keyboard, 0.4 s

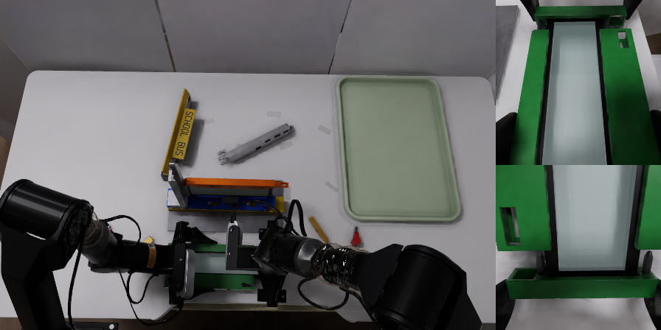R 55 906 130, 0 100 2, 3 -2 100, 92. L -73 908 133, 79 61 -2, -3 2 -100, 93. Camera 929, 1 93 37, 100 -1 0

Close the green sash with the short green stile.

R> a10 x41 L> x41
